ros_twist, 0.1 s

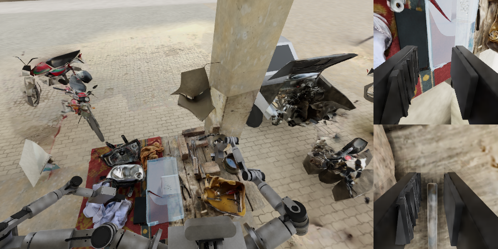R 578 -201 13, 2 21 -98, 99 -13 -1, 21. L 255 468 187, 7 -64 -77, 6 -76 64, 30. Camera -122 73 1206, 70 -4 -72, -7 -100 -1

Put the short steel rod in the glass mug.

right_twist: {linear: {x: 0.004, y: -0.001, z: 0.001}, angular: {x: 0.01, y: -0.02, z: -0.02}}
right_gripper: {position: 0.020}
left_twist: {linear: {x: 0.000, y: 0.000, z: 0.000}, angular: {x: 0.00, y: 0.00, z: 0.00}}
left_gripper: {position: 0.029}
